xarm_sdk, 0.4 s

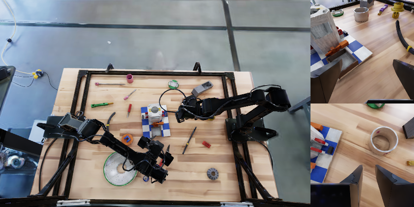R 76 -170 98, 45 20 -87, 40 -92 -1, 18. L -88 -31 67, 75 -45 -49, -55 -83 -7, 79. Camera -314 6 1024, 42 0 -91, 1 -100 1
right.set_servo_cartesian([76.0, -170.4, 98.2, -179.5, -29.4, 23.5])
right.set_gripper_position(192)
left.set_servo_cartesian([-87.6, -30.6, 67.5, -171.6, -60.5, -40.9])
left.set_gripper_position(842)

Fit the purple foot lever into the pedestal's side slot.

right.set_servo_cartesian([85.8, -185.2, 97.8, -179.5, -29.4, 11.8])
right.set_gripper_position(188)
left.set_servo_cartesian([-87.4, -30.6, 67.7, -171.6, -60.5, -40.9])
left.set_gripper_position(850)
